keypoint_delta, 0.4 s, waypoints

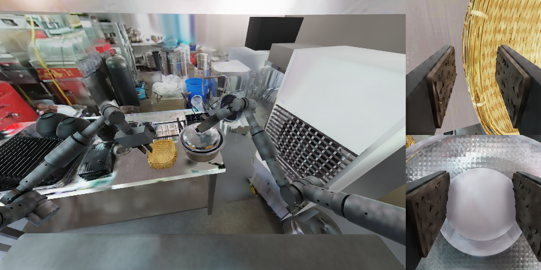R -11 486 617, -52 74 42, 63 0 78, 39. L -302 564 513, 22 96 16, 97 -23 7, 28. Base. Camera 655, 0 66 75, 100 -1 0

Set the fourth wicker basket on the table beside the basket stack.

R500500500503499505495499495 L500503500497500501506499501 B500500500
